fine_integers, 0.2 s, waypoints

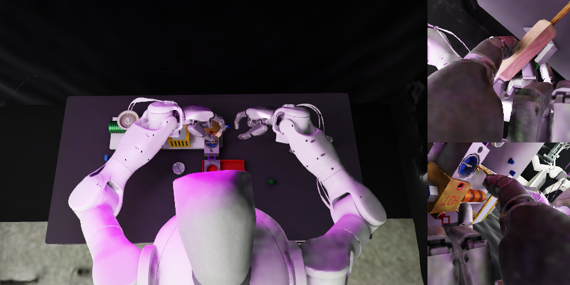R 471 -88 151, -29 58 -76, -96 -16 24, 29, tips -49 -74 200, -47 -111 199, -28 -77 98, -6 -78 91, 12 -85 82. L 451 -15 168, -47 -56 -68, 82 -56 -11, 13, tips -43 86 193, -44 107 193, -26 79 99, -6 81 93, 13 87 83. Camera 22 17 1262, 35 -1 -94, -3 -100 0
47067,-8808,15067,-20131,18586,9372,2933,-4946,-7434,20017,-4678,-11146,19894,-2801,-7718,9791,-642,-7764,9149,1239,-8455,8176,45055,-1497,16839,23040,12956,-10768,1289,-4304,8595,19253,-4370,10722,19290,-2629,7913,9885,-610,8145,9322,1284,8652,8299

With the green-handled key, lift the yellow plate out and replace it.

47067,-8813,15058,-20136,18586,9370,3151,-4937,-7460,20011,-4663,-11104,19882,-2801,-7718,9791,-642,-7764,9149,1236,-8460,8173,45037,-1566,16459,22975,13036,-10756,0,-4311,8575,19264,-4361,10699,19280,-2623,7905,9896,-605,8137,9333,1282,8655,8296
